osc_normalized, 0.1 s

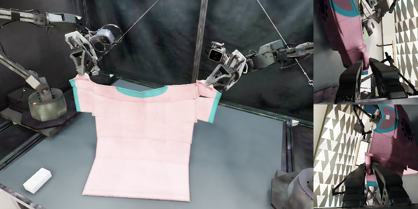R 102 -120 267, -83 55 -10, 27 24 -93, 11. L 1 253 257, -64 -61 -47, -56 -5 83, 11. Camera -472 -222 588, 74 34 -57, 43 -90 2

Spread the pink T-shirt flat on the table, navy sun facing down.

[0.027, 0.011, -0.027, -0.007, 0.015, -0.019, 1.00, 0.012, 0.004, -0.026, -0.001, 0.006, 0.005, 1.00]
